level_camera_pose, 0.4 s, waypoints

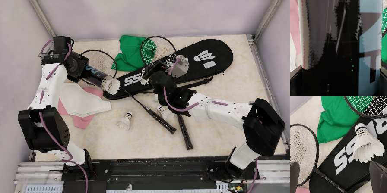R 12 733 516, -7 29 95, 75 64 -14, 69. L -313 765 564, -17 82 55, 45 -43 78, 63. Camera 953, -3 88 48, 100 4 0
R503683379493529595575564486069 L422691391483582555545457578063

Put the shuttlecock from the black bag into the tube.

R500693386490551586595531492068 L423689393487578561548452573022
